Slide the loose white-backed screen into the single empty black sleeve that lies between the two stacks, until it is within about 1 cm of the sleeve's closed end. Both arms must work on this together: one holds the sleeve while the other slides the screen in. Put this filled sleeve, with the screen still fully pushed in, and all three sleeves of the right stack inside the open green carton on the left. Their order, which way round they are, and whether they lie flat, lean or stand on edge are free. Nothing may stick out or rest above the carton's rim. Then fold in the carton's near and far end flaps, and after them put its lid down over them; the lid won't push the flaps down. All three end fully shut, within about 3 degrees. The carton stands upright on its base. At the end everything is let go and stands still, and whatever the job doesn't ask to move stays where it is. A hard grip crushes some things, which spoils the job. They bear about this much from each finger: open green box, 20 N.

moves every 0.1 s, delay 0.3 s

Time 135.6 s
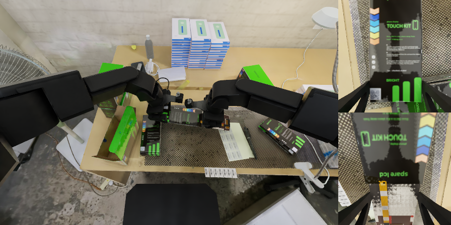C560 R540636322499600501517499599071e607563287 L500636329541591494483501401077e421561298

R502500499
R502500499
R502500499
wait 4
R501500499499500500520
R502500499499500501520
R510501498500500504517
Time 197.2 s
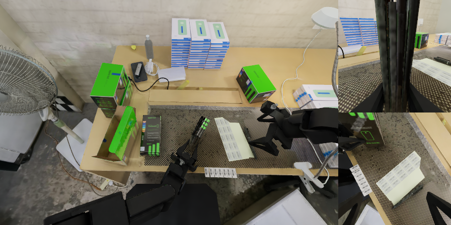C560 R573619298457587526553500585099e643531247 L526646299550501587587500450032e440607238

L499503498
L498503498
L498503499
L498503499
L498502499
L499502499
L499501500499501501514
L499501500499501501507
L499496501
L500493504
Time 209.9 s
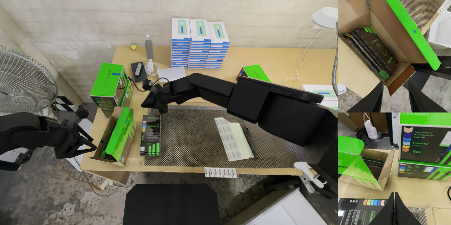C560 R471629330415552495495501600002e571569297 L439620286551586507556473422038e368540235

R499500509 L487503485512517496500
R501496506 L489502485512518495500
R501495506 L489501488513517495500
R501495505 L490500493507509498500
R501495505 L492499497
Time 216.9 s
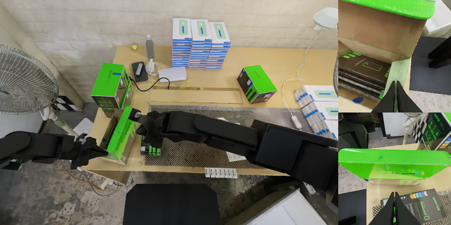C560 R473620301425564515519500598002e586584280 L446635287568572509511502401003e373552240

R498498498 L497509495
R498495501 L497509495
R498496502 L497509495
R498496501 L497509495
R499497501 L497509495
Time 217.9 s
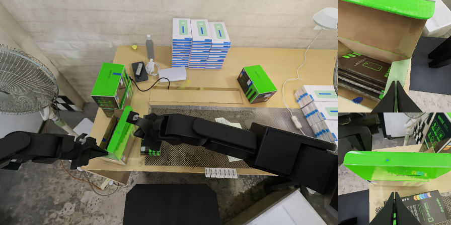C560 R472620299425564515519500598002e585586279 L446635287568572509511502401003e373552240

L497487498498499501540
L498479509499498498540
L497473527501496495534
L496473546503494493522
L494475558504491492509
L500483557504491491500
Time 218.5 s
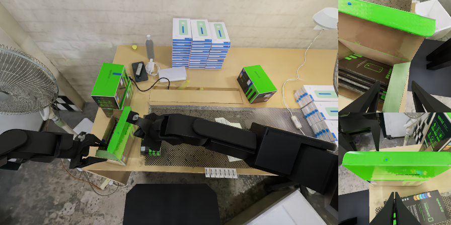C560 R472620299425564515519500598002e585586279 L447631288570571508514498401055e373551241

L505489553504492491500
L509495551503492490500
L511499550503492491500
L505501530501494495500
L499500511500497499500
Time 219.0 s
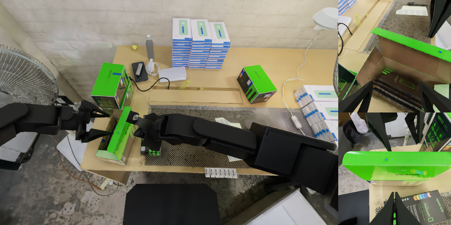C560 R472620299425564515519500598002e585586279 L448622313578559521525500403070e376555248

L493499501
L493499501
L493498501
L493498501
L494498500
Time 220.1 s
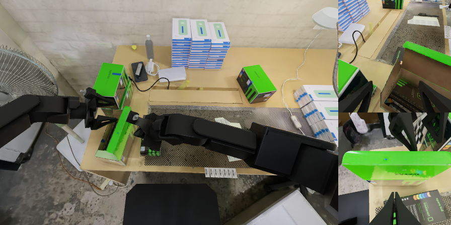C560 R472620299425564515519500598002e585586279 L451622323580553527531500405070e380560253

L503521496
L507523494
L508519493
L506515494
L505510492
L506508491498502500500
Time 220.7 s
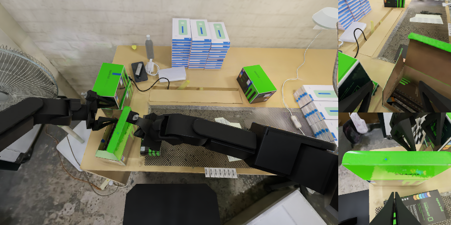C560 R472620299425564515519500598002e585586279 L450626324580553528532502405070e382562254

L508505485498503502500
L508503482498504504500
L509502476497507505500
L506503476496508508500
L505505478497507510500
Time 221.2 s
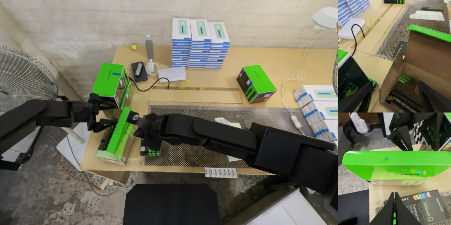C560 R472620299425564515519500598002e585586279 L450629323579555528532502405070e382563254

L507506479497508510500
L508509481497507509500
L508512484497505508500
L507512489499503505500
L508513491499502502500
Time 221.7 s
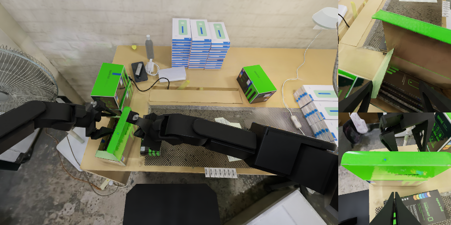C560 R472620299425564515519500598002e585586279 L451632314570569517523501403070e380561253

L507514491
L509516490
L508514490
L507511490
L506507492
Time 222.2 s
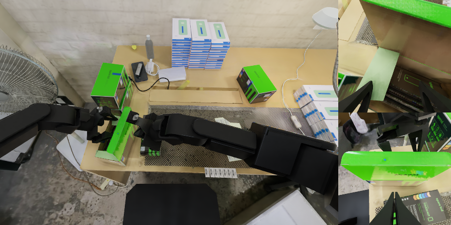C560 R472620299425564515519500598002e585586279 L451635312566574516521502402070e381561253

L506507492
L506507492
L506507492
L505507492
L505506493
L505506493
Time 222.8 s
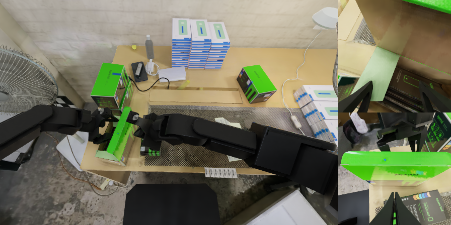C560 R472620299425564515519500598002e585586279 L451637312566574515521502402070e381562253

L505506493
L505506493
L505506493
L503494493
L501482493
L489471496
L475465504
L460463511
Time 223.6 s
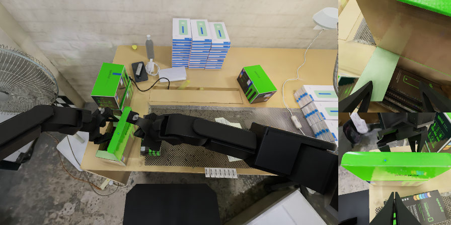C560 R472620299425564515519500598002e585586279 L452636311566574514521500402071e381561253

L457458519504500501500
L470470517504499501500
L486485513503498501500
L499494506
L501494505
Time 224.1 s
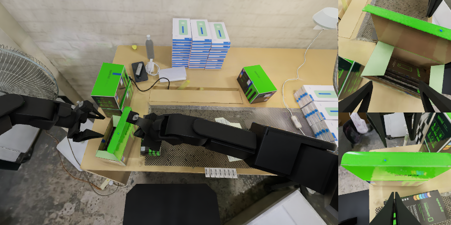C560 R472620299425564515519500598002e585586279 L440623310566575510517498402071e375551251

L501494506
L501494506
L501495505
L500496504
L500497502
L500498502
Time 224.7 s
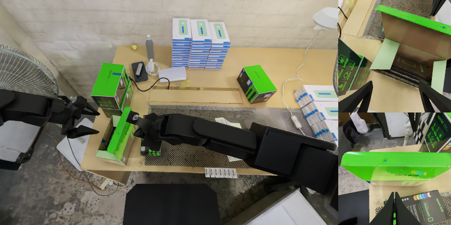C560 R472620299425564515519500598002e585586279 L438621311565575512519499402071e374549250

hold
hold
R487498504
R474495508
R463495510
R465499513
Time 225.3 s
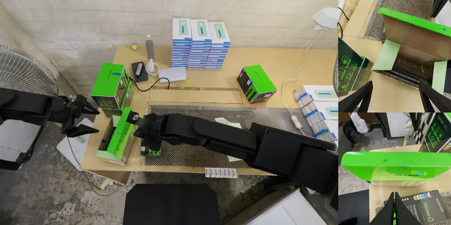C560 R472619299425564515519500598002e584586279 L438621312566574512519500402071e374548250

R470508515
R471514515
R475523512501500497500
R478527511501500497500
R486532509501501497500
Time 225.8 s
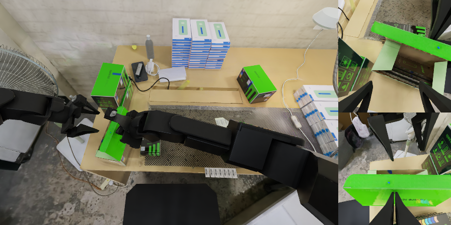C560 R455619301423562514519502598002e570588282 L438621312566574512519500402071e374548250

R491534508501501497500
R497531504500500497500
R500526502500500496500
R501521501
R500519498
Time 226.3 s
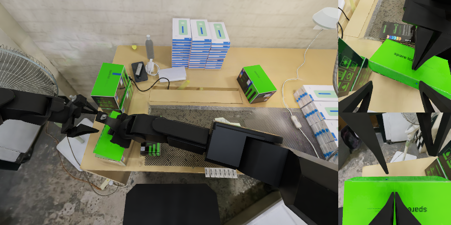C560 R446629304423562515519501598002e559588283 L438621312566574512519500402071e374548250

R501514497
R501510496
R501507496
R500507496
R501507496
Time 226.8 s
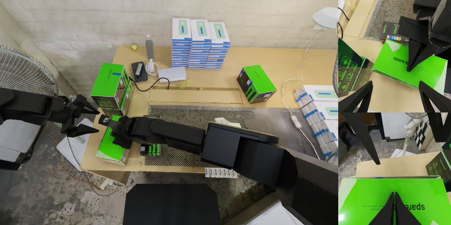C560 R446635305424563516520500598002e557588283 L438621312566574512519500402071e374548250

R501507496
R500506496
R501506497
R501506497
R502506497
R502506497
R505494496499500499538
R509481496499500499538
R517469492500499501525
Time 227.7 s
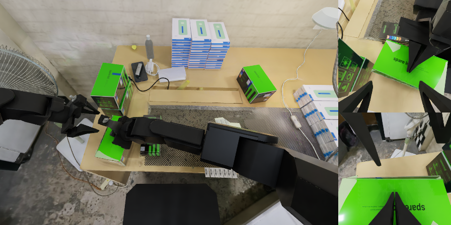C560 R446635305424563516520499598002e557588283 L438621312566574512519500402071e374548250

R525461495500500503506
R534460495500500504500
R537458496501500504500
R541459494501500504500
R541459493501500504500
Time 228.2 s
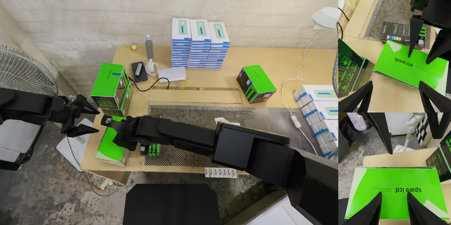C560 R454629302427567514518500598039e566588283 L438621312566574512519500402071e374548250

R525469496501500504500e529497490
R507479499501500504500e511500494
R497488501500501503500
R497489502
R498489502
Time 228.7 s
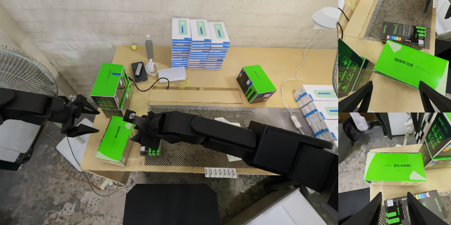C560 R471618299426566514518500598039e584586280 L438621312566574512519500402071e374548250

R498489502
R498490503
R499493503
R500496502
R500496502
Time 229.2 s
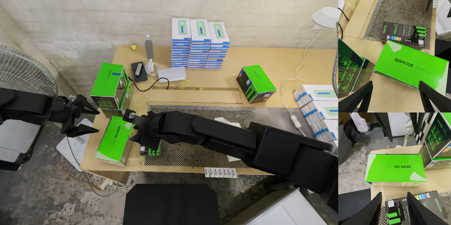C560 R471616299425565514519500598039e584586279 L438621312566574512519500402071e374548250

R500498501
hold
hold
hold
hold
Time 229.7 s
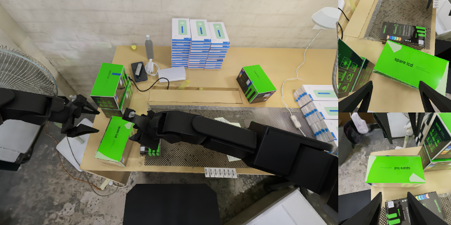C560 R471615299425564514519500598039e584586279 L438621312566574512519500402071e374548250

hold
hold
hold
hold
hold
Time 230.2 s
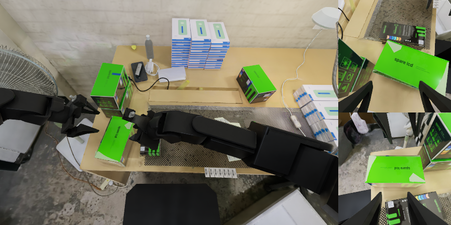C560 R471615299425564514519500598039e584586279 L438621312566574512519500402071e374548250

hold
hold
hold
hold
hold
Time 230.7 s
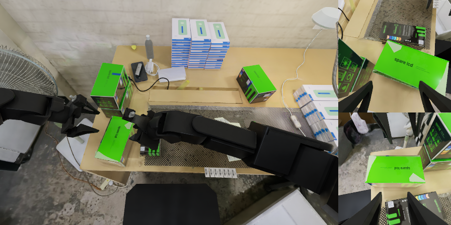C560 R471615299425564514519500598039e584586279 L438621312566574512519500402071e374548250

done
